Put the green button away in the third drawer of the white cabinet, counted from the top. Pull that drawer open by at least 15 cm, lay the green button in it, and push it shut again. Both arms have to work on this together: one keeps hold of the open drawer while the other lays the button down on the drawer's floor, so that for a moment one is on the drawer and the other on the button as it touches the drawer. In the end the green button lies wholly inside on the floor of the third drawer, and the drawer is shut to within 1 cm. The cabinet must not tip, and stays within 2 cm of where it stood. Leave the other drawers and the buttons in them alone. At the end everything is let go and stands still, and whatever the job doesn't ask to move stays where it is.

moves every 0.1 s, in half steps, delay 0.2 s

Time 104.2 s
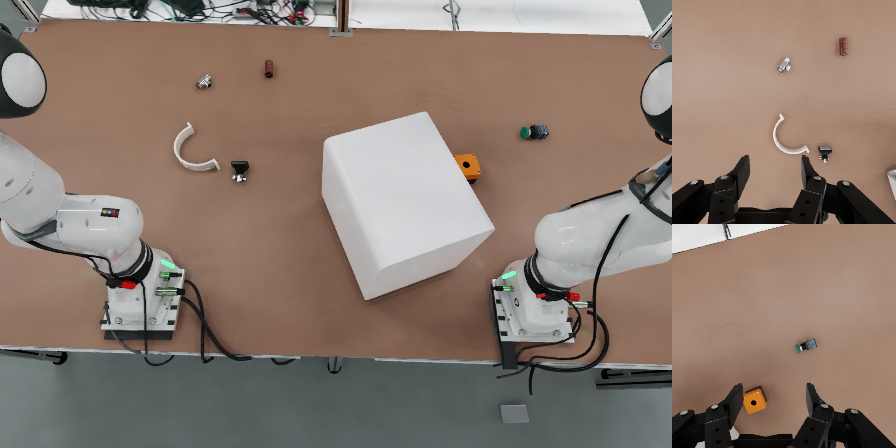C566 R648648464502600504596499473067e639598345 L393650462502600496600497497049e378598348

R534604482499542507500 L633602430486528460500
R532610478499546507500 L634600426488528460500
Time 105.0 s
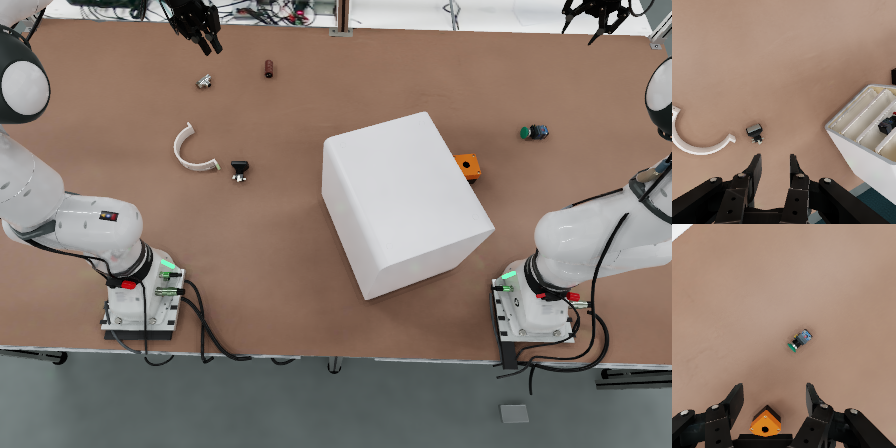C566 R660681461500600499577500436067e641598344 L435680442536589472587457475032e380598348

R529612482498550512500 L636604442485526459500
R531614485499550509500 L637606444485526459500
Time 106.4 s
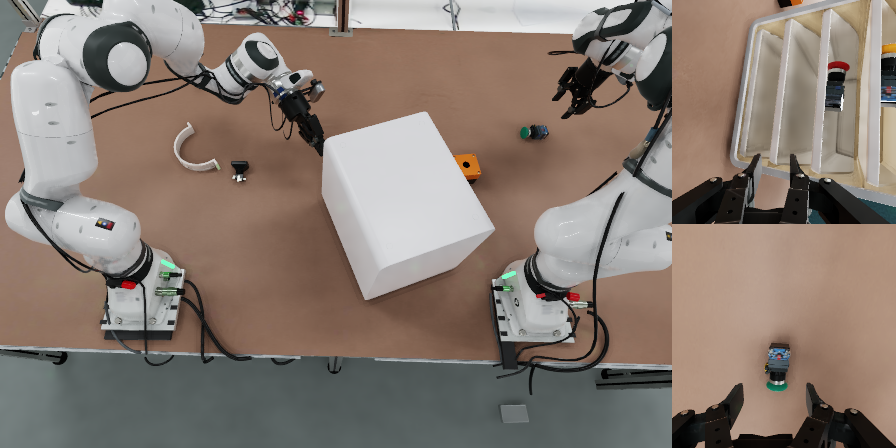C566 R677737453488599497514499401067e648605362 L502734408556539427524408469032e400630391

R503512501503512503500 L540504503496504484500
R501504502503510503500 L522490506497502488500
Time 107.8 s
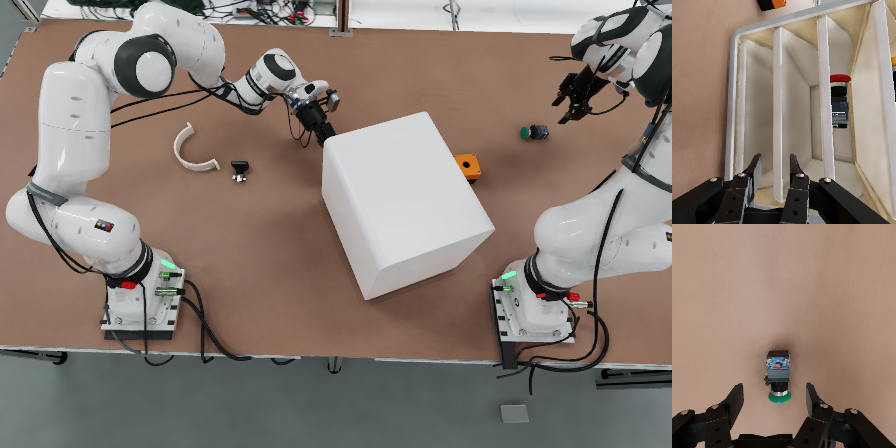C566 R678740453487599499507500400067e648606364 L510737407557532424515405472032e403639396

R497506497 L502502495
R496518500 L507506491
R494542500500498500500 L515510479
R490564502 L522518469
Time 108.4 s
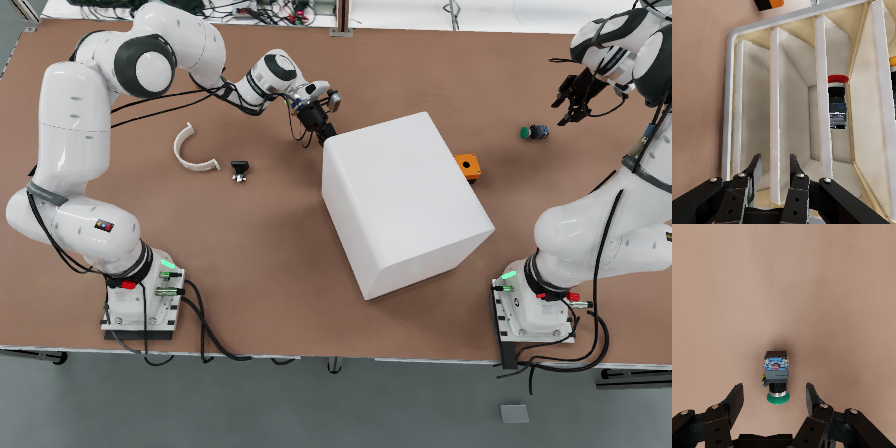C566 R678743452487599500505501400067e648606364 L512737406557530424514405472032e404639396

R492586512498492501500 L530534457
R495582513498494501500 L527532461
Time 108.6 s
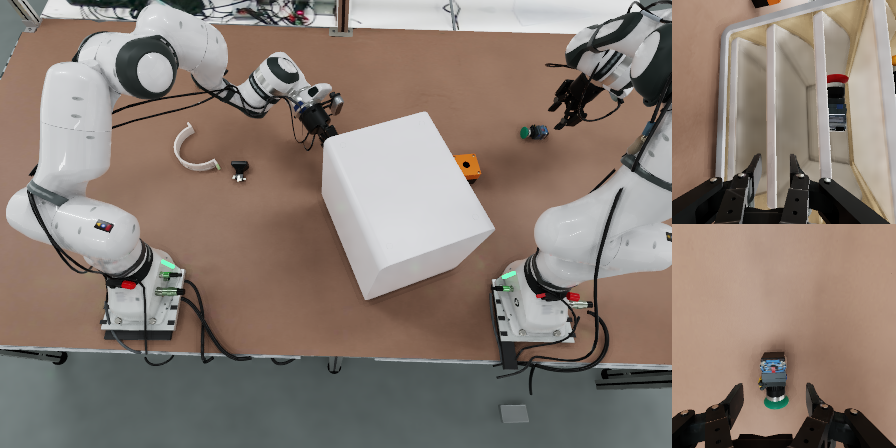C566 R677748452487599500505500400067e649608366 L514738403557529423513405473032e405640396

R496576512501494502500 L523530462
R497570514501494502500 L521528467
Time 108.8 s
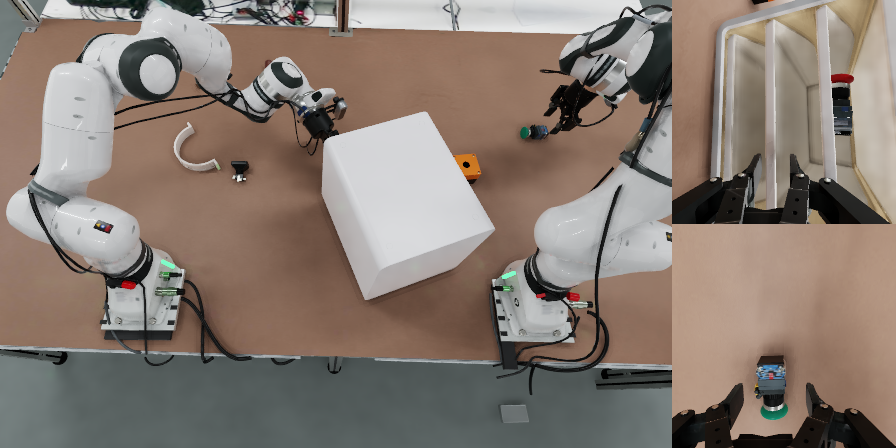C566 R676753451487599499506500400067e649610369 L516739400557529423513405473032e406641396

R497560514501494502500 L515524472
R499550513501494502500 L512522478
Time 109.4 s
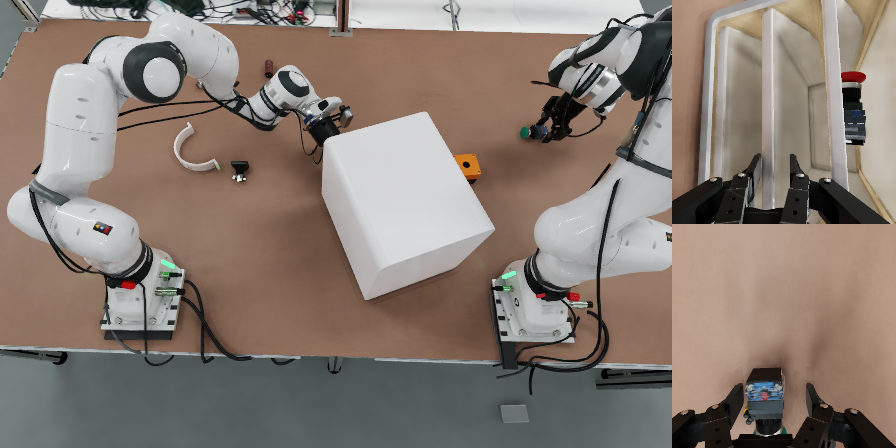C566 R676762451487599499506500400067e650614374 L520741396557529423513405473032e408641395

R499516518499494503500 L500514494
R499516518499494503500 L500508494
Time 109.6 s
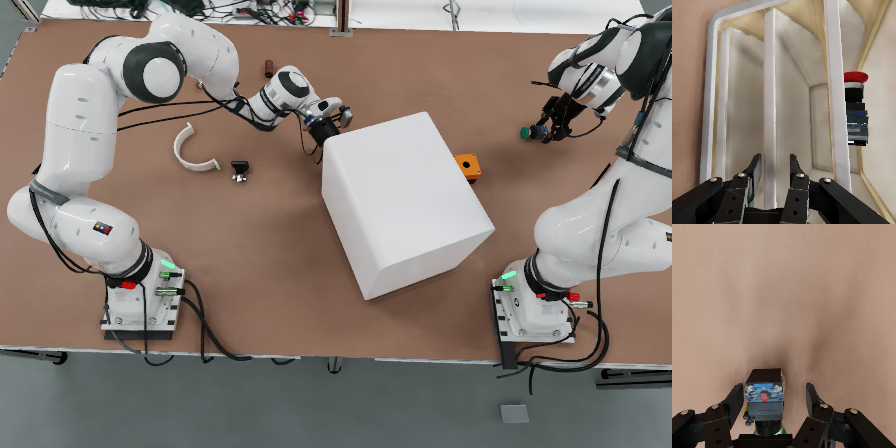C566 R676762451487599499506500400067e650614374 L520742396557530424514405473032e408641395

R500516515 L500502496
R501514508
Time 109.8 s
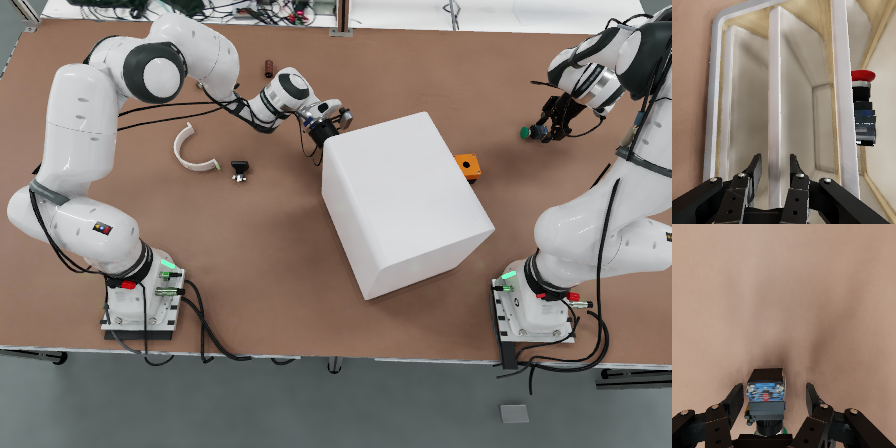C566 R676762452487599500507500400067e650614375 L520743395557531424515405472032e408641395

R501508502 L498496501
L498496501
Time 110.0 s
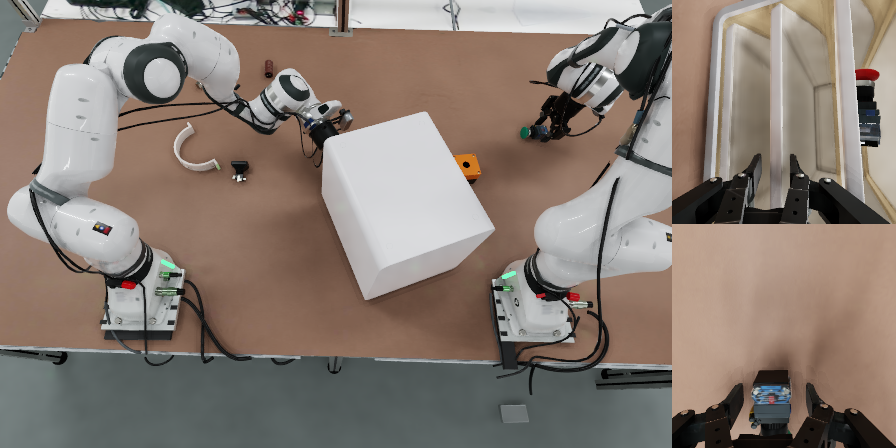C566 R676764453487599499508500400067e650615376 L520744395557531424515405472032e409641395

R497496499 L496496502
R497492497 L496496502
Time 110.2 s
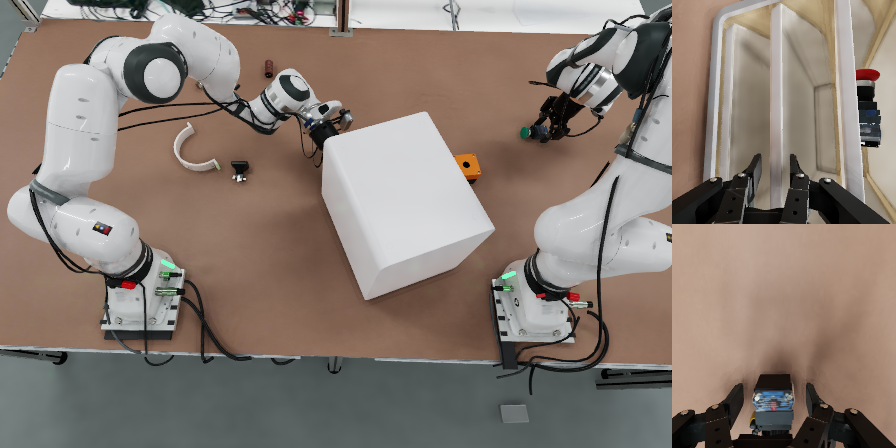C566 R676765453486599499508500400067e651616377 L520744395557531424515405472032e409641395

R497494497 L496496502
R498494496 L496496502
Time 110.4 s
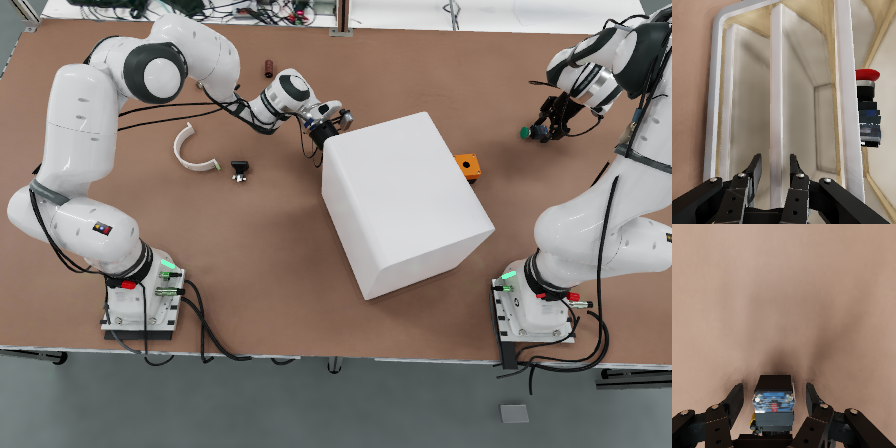C566 R676765454486599498508500400067e651616377 L520744395557531424515405472032e409641395

R498494496 L497498499
R498494496
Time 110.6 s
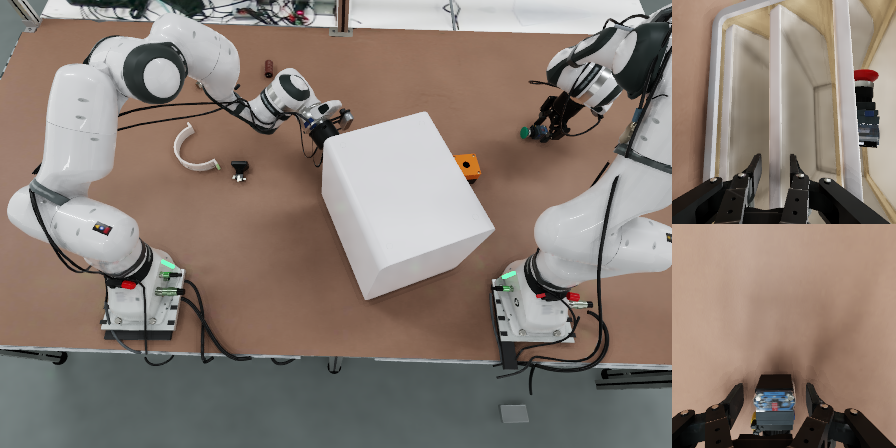C566 R676765454486599498508500400067e651616377 L520743395557531424515405472032e408641395

R498494496
R498494496
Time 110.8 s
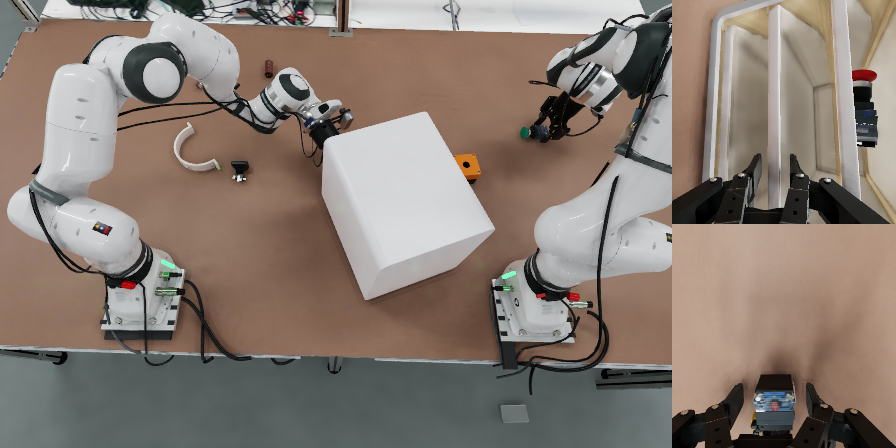C566 R676765454486599498508500400067e651616377 L520743395557532424515405471032e408641395

R498494496
R498496496
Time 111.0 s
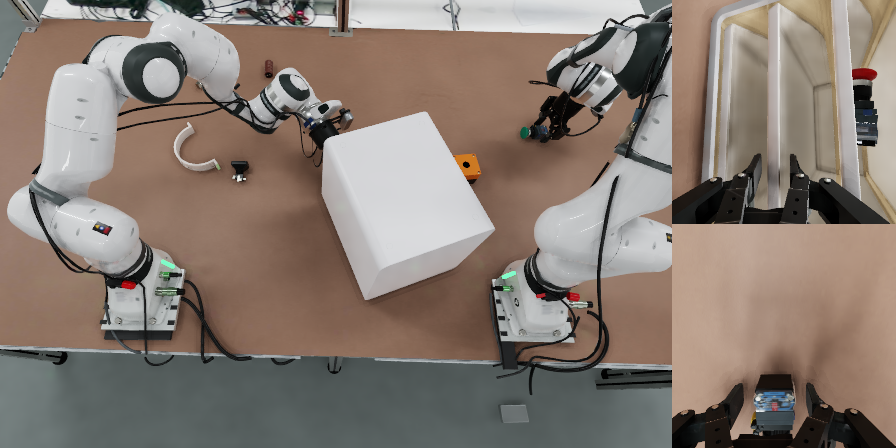C566 R676765454486599498508500400067e651616377 L520743395557532424515405472032e408641395

R498496496
R498498494
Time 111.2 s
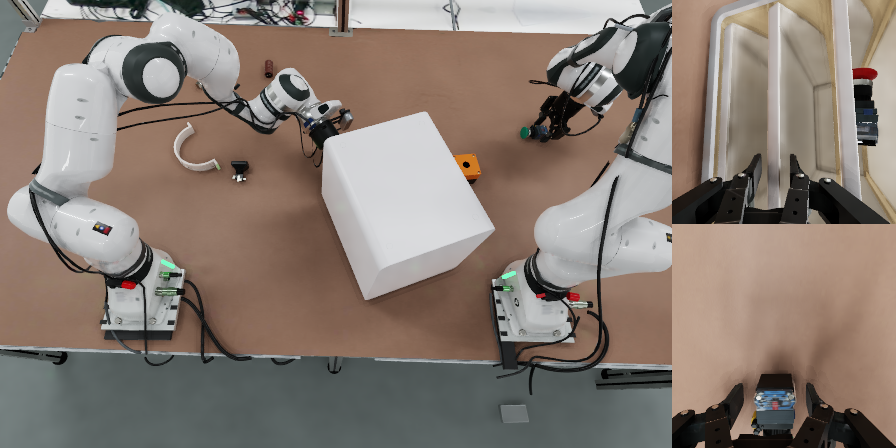C566 R676764454486599499509500400067e651616377 L520743395557532424515405472032e408641395

R500500494
R500502494
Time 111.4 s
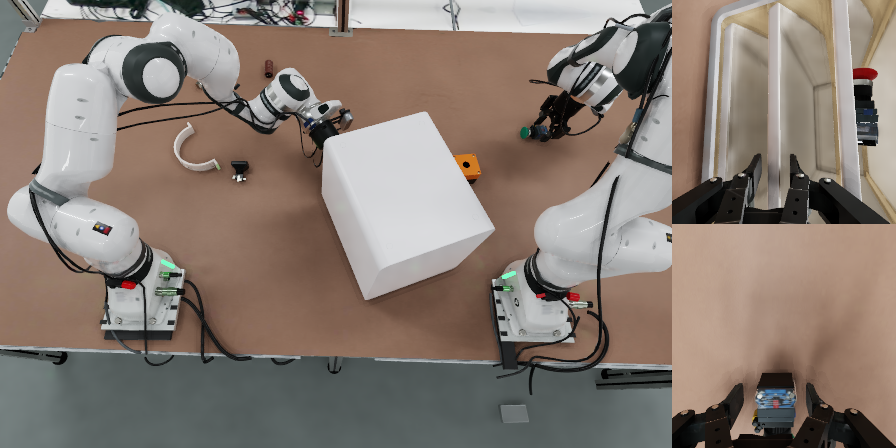C566 R676764454486599499509500400067e651616377 L520743395557532424515405472032e408641395

R499502498
R500500500
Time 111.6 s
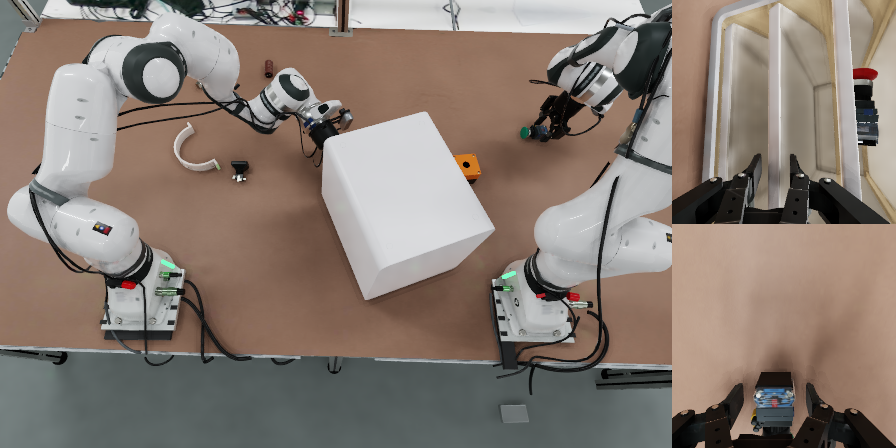C566 R676764453486599498508500400067e651616377 L520743395557532424515405472032e408641395

hold
hold
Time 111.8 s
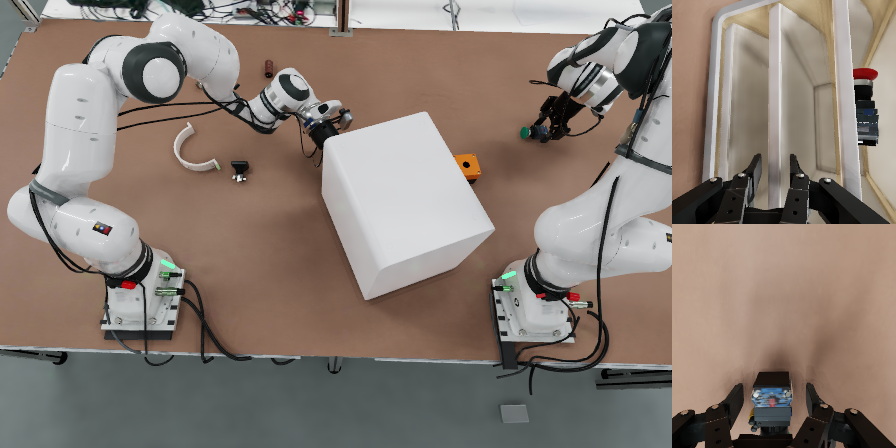C566 R676764453485599498508499400067e651616377 L520743395557532424515405472032e408641395

R501500502502500499460 L500500500500500500468
R501502502502500499460 L500500500500500500468
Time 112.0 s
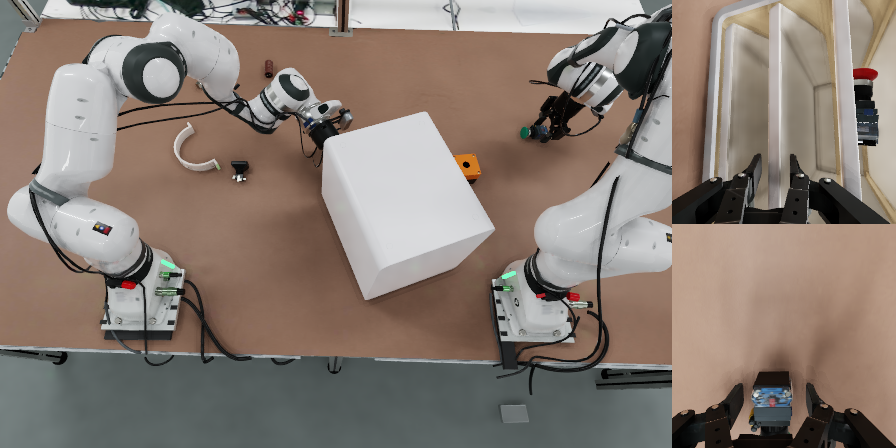C566 R676764453485599498508500400067e651616377 L520743395557532424515405472032e408641395

R501502502502500499460 L500500500500500500468
R501502502502500499460 L500498500500500500485
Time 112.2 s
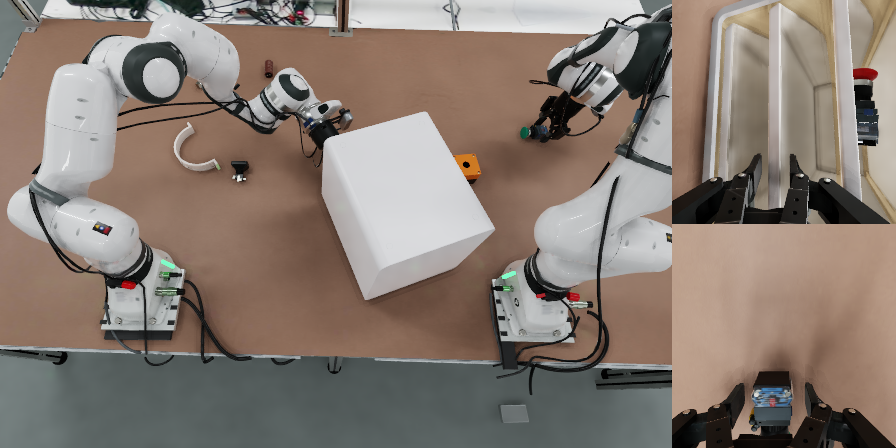C566 R676764453486599498508500400048e651616377 L520743395557532424515405472015e408641395

R501502502500500500461 L500498500500500500485
R501502502500500500461 L500498500500500500485
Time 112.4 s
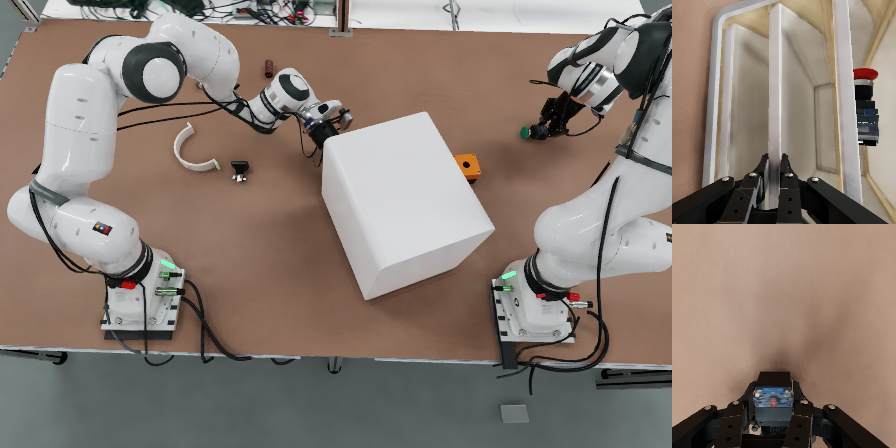C566 R676764453486599499508500400040e651616376 L520743395557532424515405472015e408641395

R501502502500500500461
hold
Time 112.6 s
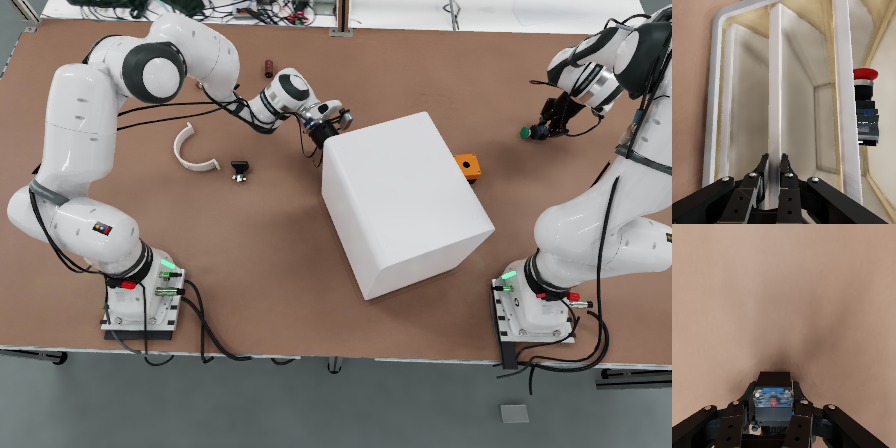C566 R676764453486599499508500400040e651616376 L520743395557532424515405472015e408641395

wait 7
R503484503 L496500510
R505468502 L491500521
R509428505 L481502544
R511390506 L475502564
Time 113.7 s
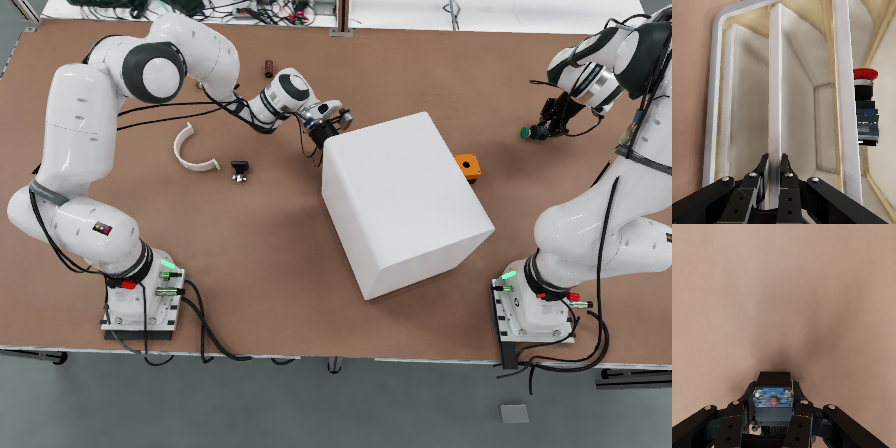C566 R676763453486599499508500400040e651615376 L520743395557532425515405471015e408641395

R477372496497498499490 L466504585
R443368487497496499490 L461504596
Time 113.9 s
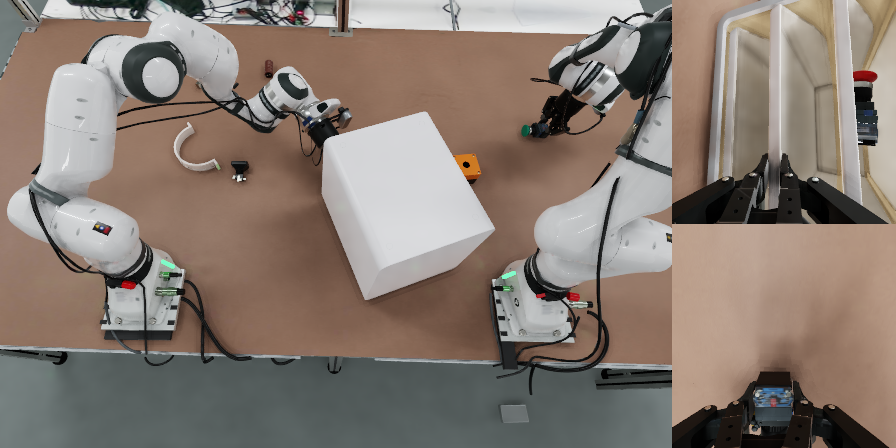C566 R676759455485599500508501400040e650613374 L518743399558533426516406471015e408641395

R390398474497492497490 L460504598495508498490
R351430459494492496490 L462504598493508499490
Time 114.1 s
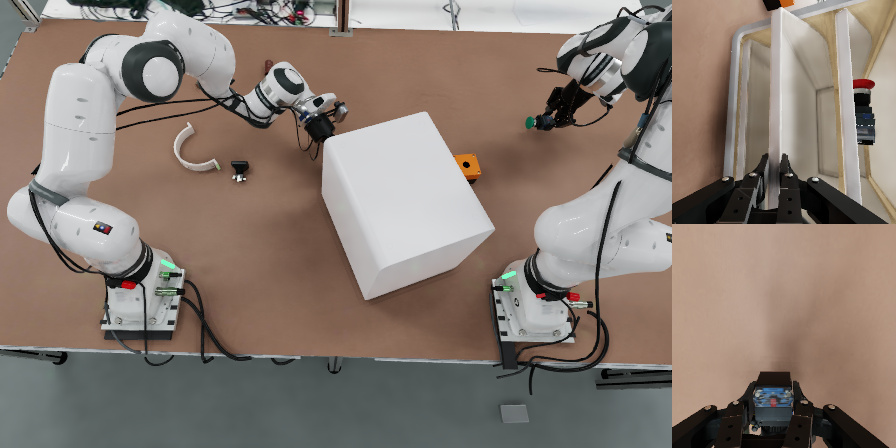C566 R674749456484599501509503400040e648610369 L516744405560534427517406469015e407641396

R332454450493490494490 L464504597491508499490
R327466448493490494490 L464504597491508499490
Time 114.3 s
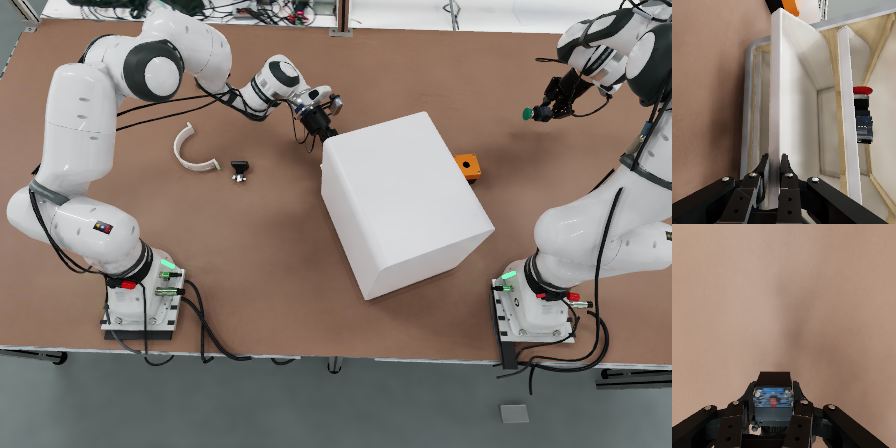C566 R663742456483598501510503401040e645606364 L513744413560534428516406469015e405644398

R335466451495490493490 L465504594491508499490
R342464457498492494490 L466504592491508499490
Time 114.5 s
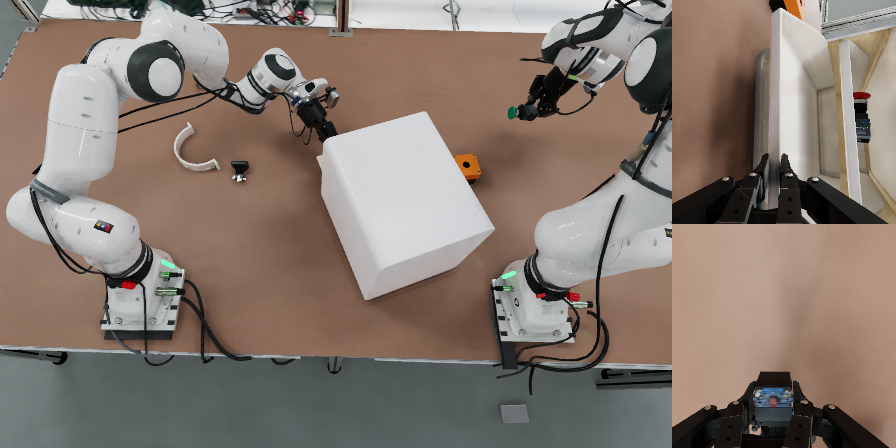C566 R648740453482598499513501401040e641604360 L510745420560534428516406469015e404647400

R346462462500492494490 L471504581491508499490
R347460463500492494490 L475504571491508499490
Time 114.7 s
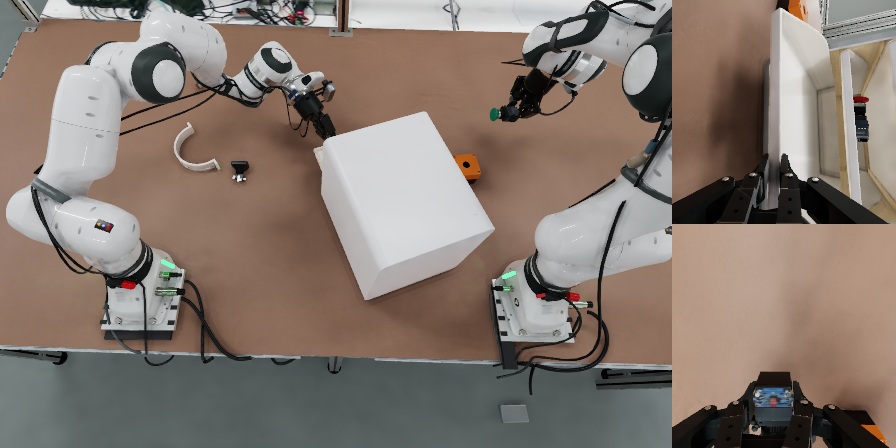C566 R634738450482598498516501401040e638602356 L507745426560534427516406469015e404651401

R347460465501492493490 L482504555491508499490
R346462468501490493490 L487502542492506501490
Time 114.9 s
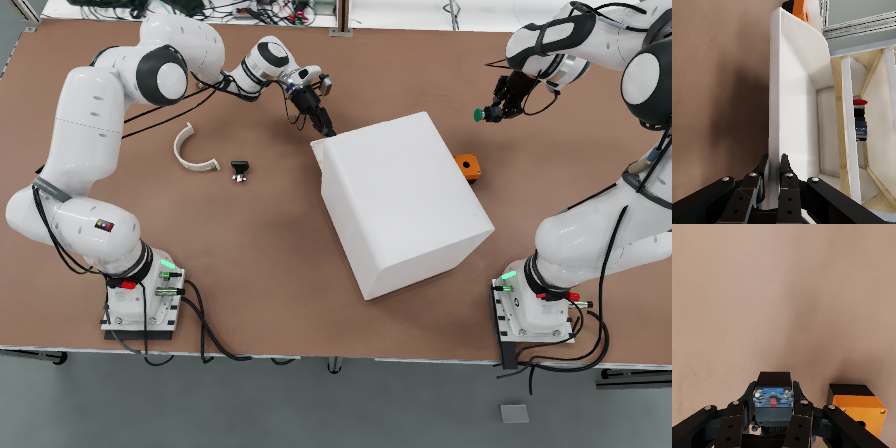C566 R620736448481598497518500402040e636601353 L505745432559534427516406469015e403655403

R347462470501490493490 L491502525492506501490
R348464472501492493490 L493502516492506501490
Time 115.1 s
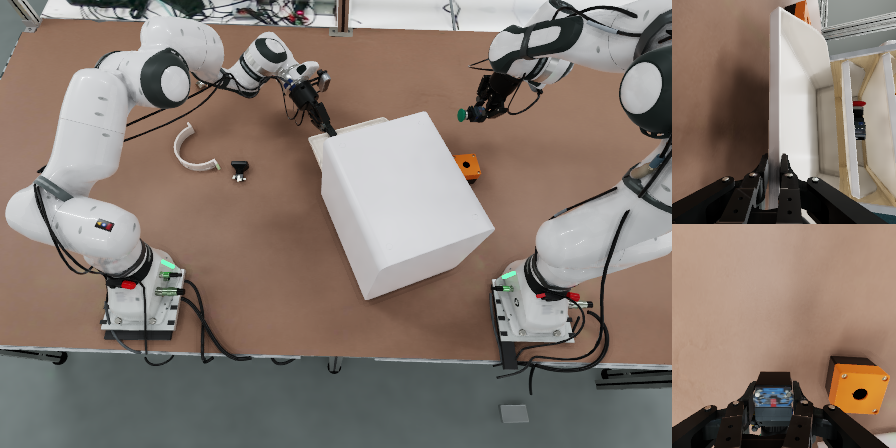C566 R606733446481598497521501402040e633600351 L504745435559533427515406469015e403658404

R348462476501492493490 L495502509492506501490
R345460481501492493490 L496502506492506501490
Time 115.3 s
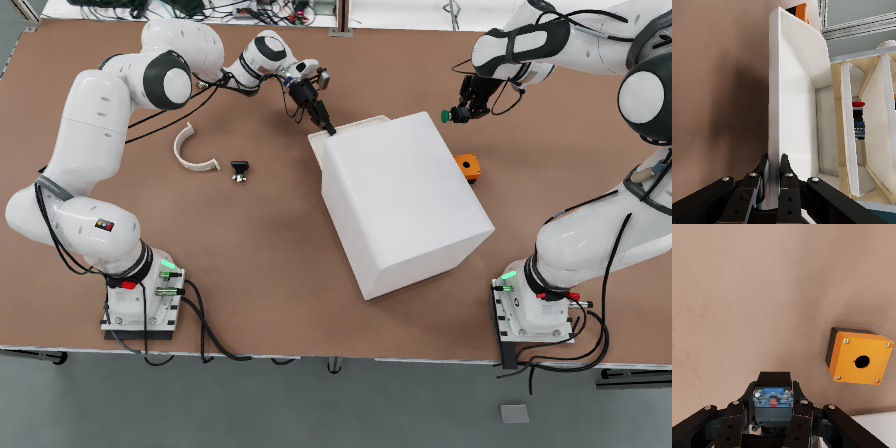C566 R593731443481598496523501403040e631600349 L504745436559533426515406469015e403660404

R342460485501492493490 L495502504494506502490
R341462487500492494490 L497502503494504502490
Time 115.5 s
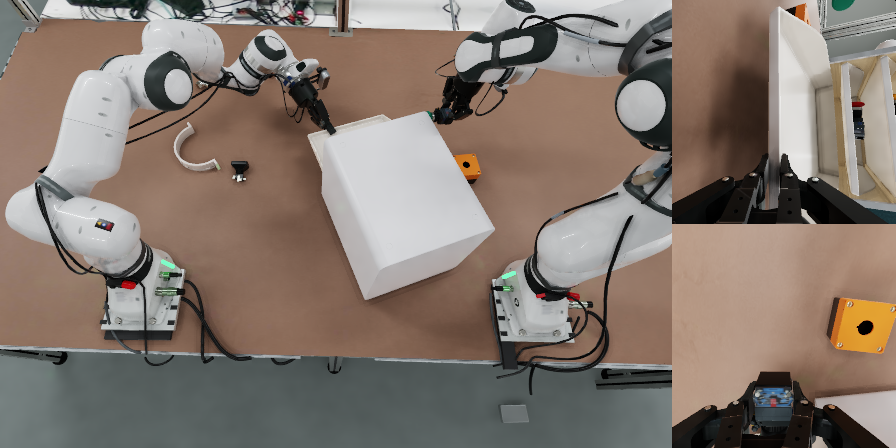C566 R580729440481598496525501403040e629600348 L504745436559533426515406470015e403660404

R339468488500492494490 L497502503494504502490
R337474493498492494490 L497502503
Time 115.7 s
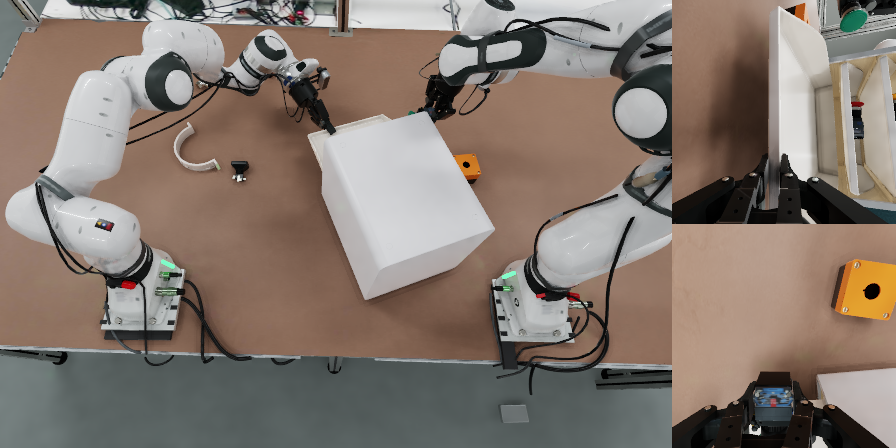C566 R567725437481598497528502404040e626600348 L504745436558532426515406471015e403661405

R343496497498492494490 L498502505
R349514501497490493490 L498502505
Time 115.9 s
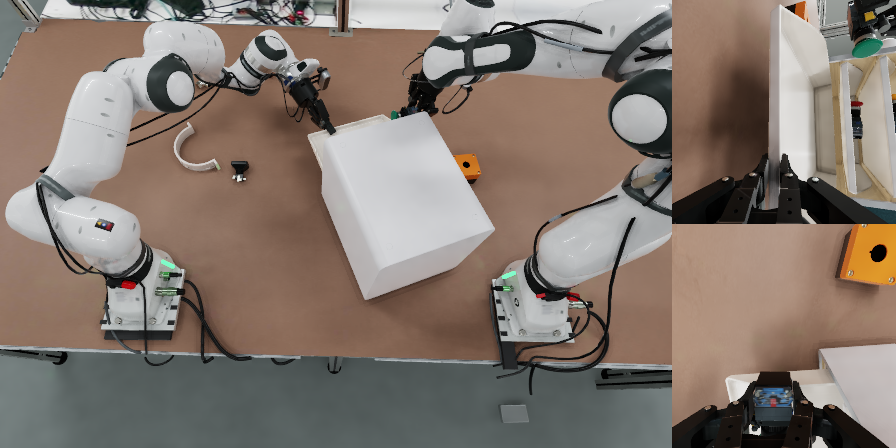C566 R554722435480598497530503405040e624601349 L504745436558531424515405472015e403663405

R392550510497492493490 L498502505
R428578514497494493490 L498502505
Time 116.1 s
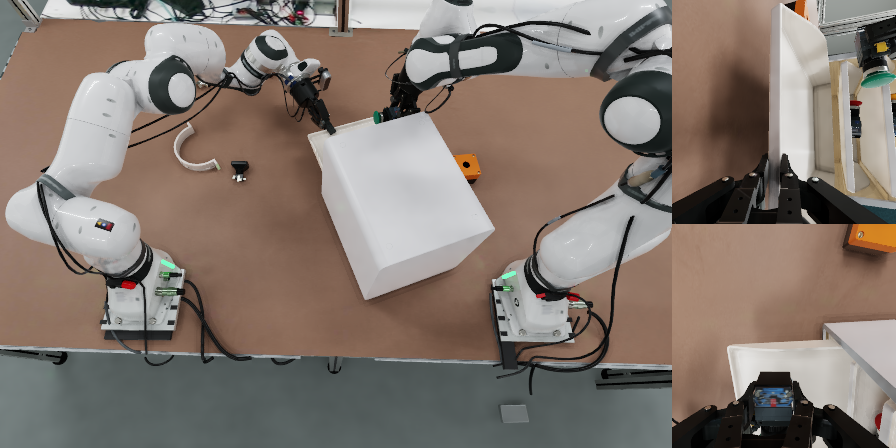C566 R541721433480598496533503406040e621602351 L503745436557531424515405473015e404664405

R468580522500496494490 L498502505
R489570526501498493490 L498502505
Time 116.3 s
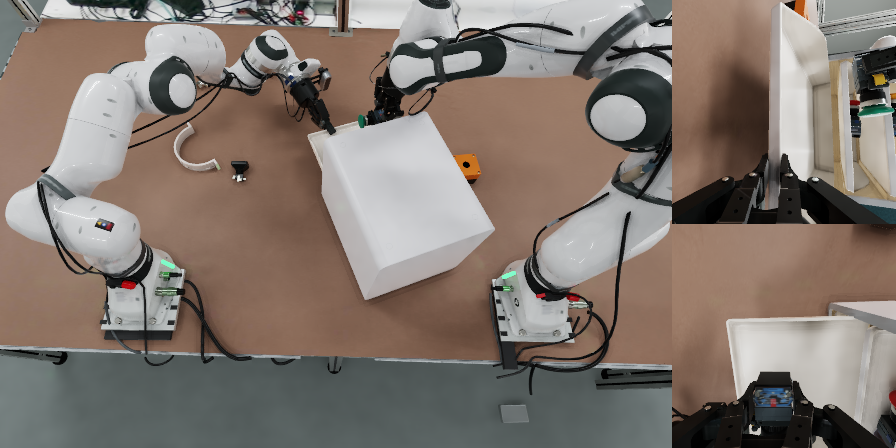C566 R534725432480598494535501406040e617605356 L503745436557531424515405473015e404665405

R497542525502498495490 L498502505
R499518520504498494490 L498502505
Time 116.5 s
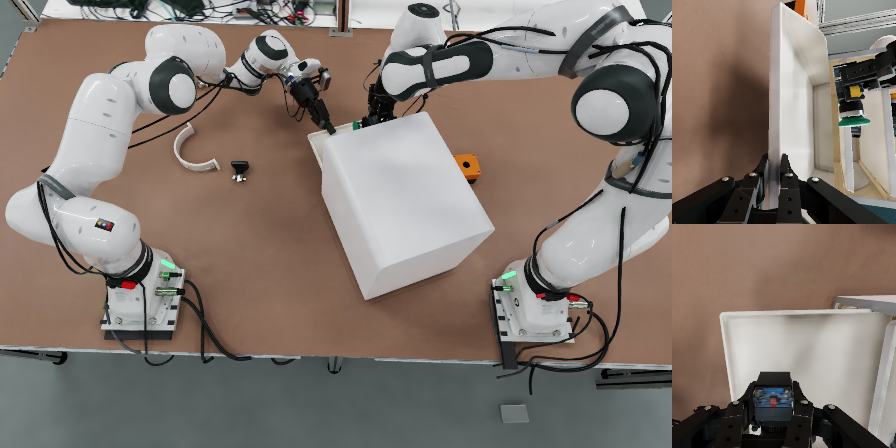C566 R533732432481598493535500406040e615607359 L503745436557531424515405473015e403665405

R499502520504498494490 L497502503
R501498519504498494490
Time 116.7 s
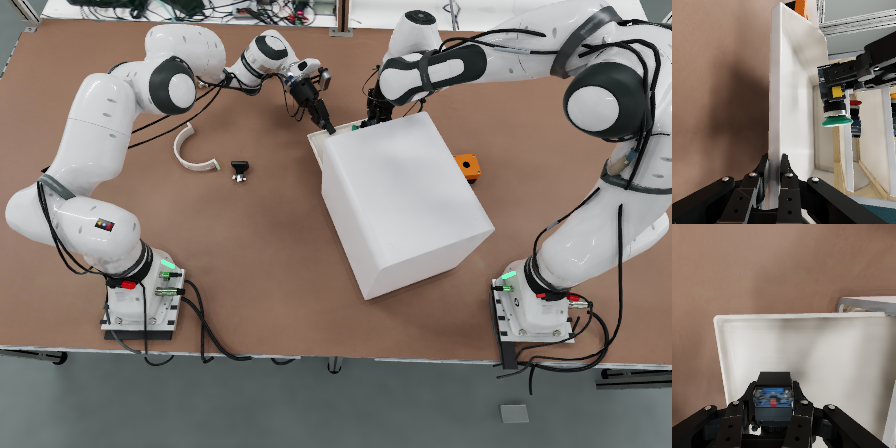C566 R532734433481598493535500406040e614608361 L503745437557531424515405473015e403665405

R501498517504498494490
R502500514504498494490
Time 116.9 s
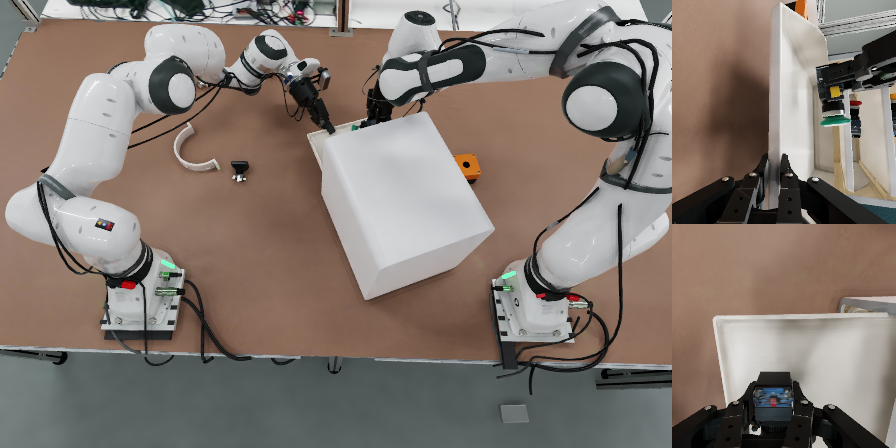C566 R532734433481598493535500406040e614609361 L503745437557531424515405473015e403665405

R503502512
R500504506
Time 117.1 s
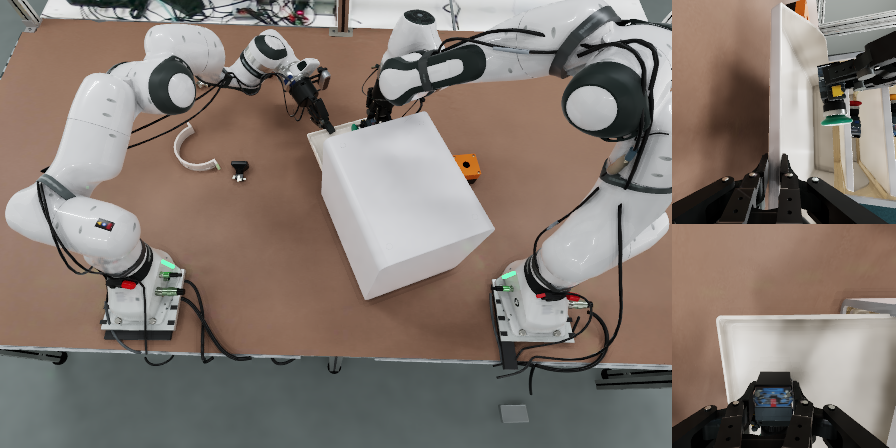C566 R532733434482598494537501407040e614609361 L503745437557531424515405473015e403665405

R502504504
hold
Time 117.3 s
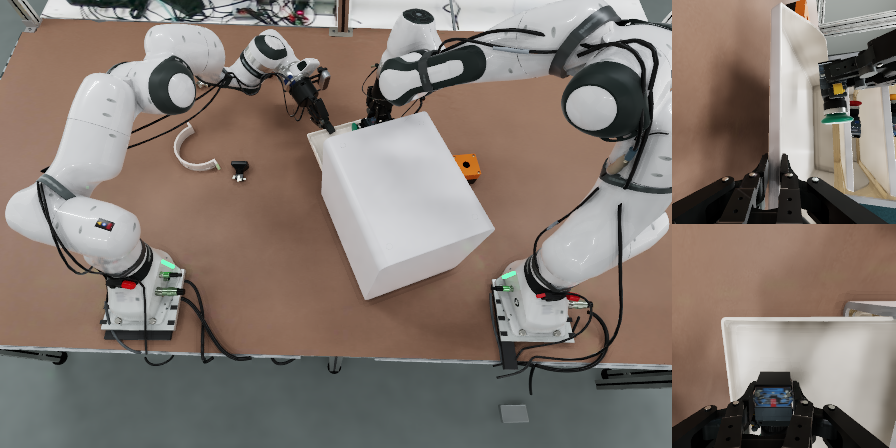C566 R532733435482598495537502407040e614609361 L503745437557531424515405473015e403665405

hold
hold
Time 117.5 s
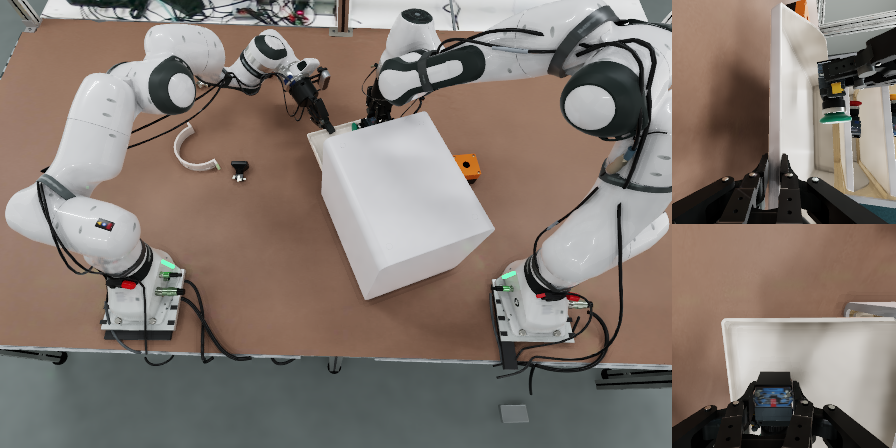C566 R532734435483598495536501407040e614609362 L503745437557531424515405473015e403665405

hold
hold
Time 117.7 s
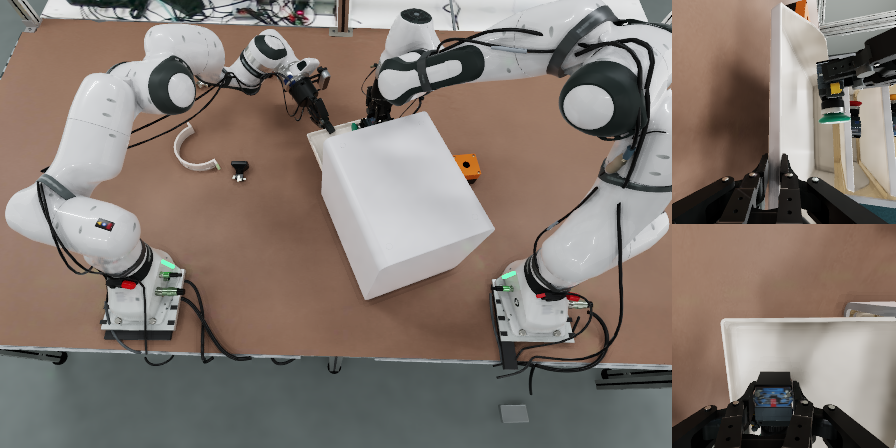C566 R532734435483598494536501407040e614609362 L503745437557531424515405473015e403665405

hold
hold
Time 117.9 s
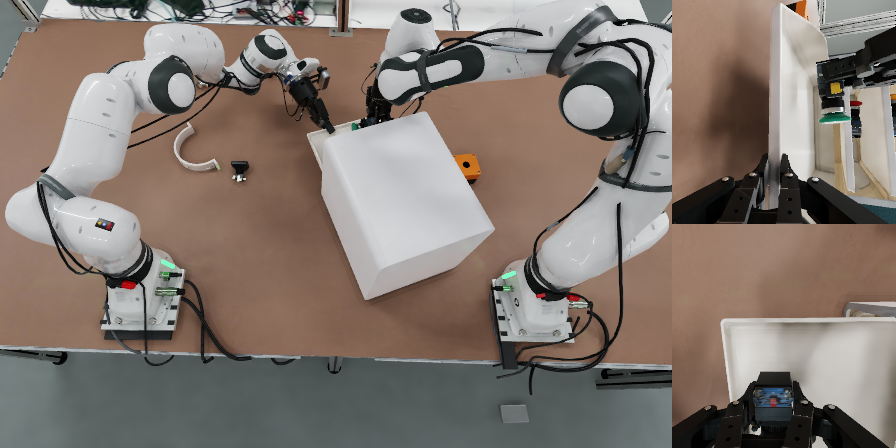C566 R532734435483598494536501407040e614609362 L503746437557531424515405472015e403664405

hold
hold
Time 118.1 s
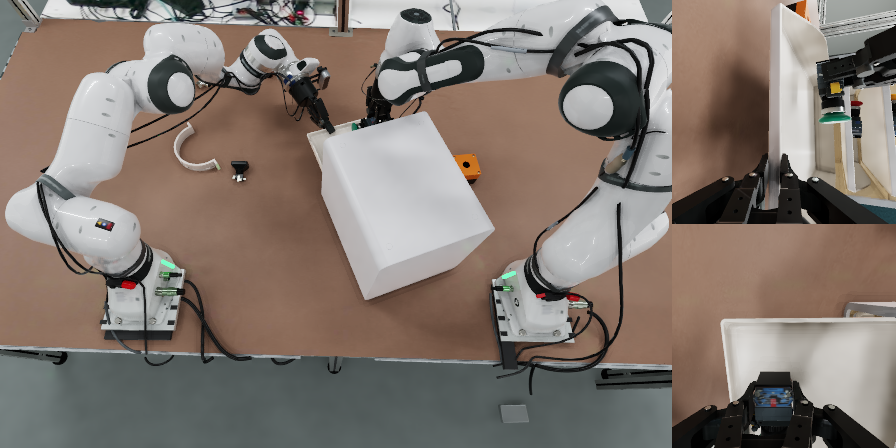C566 R532734435483598494536501407040e614609362 L503746437557532424515405472015e403664405

hold
hold
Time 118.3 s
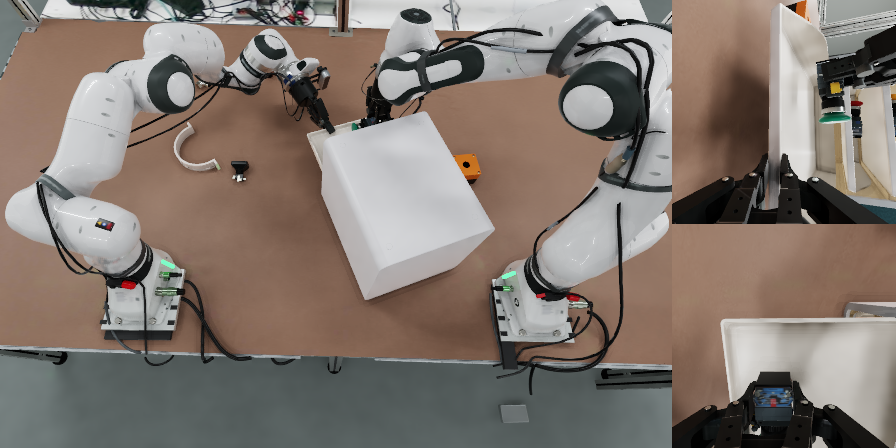C566 R532734435483598494536501407040e614609362 L503746437557532424515405472015e403664405

R501508497
R501518497
R501536497
R499552498
R500558500
R499556503
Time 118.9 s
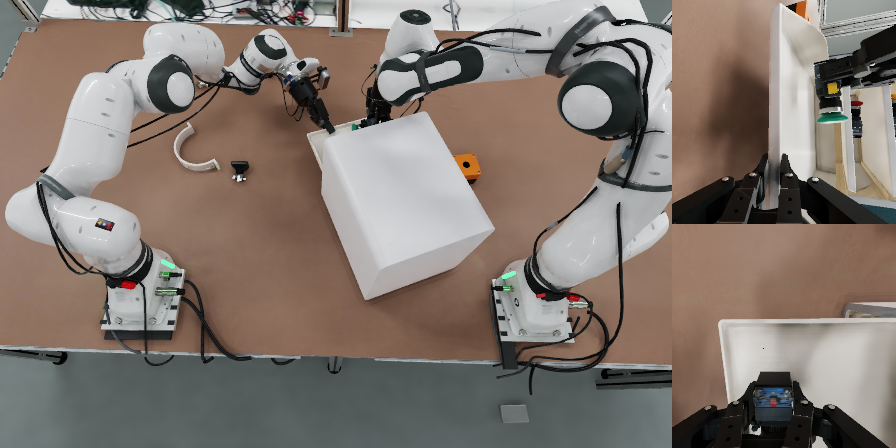C566 R533736435484598494536500407040e613610363 L503746437557532424515405472015e403664405

R499544503
R499534503
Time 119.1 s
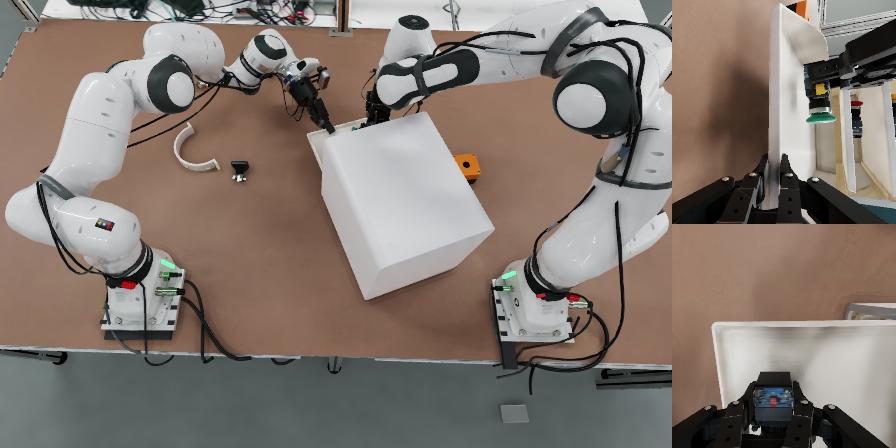C566 R533741434484598493536500407040e612612365 L503746437557532424515405472015e403664405

R499526503
R499524503
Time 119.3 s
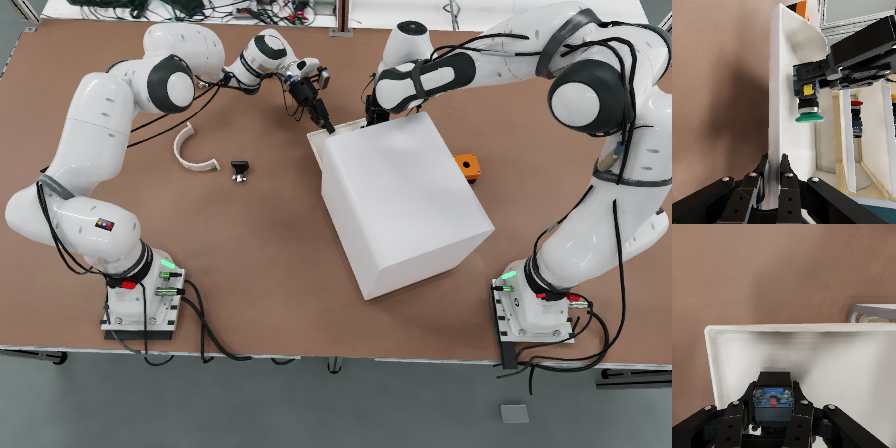C566 R533743434484598493536499407040e611613366 L503746437557532424515405472015e403664405

R499518503
R499514503
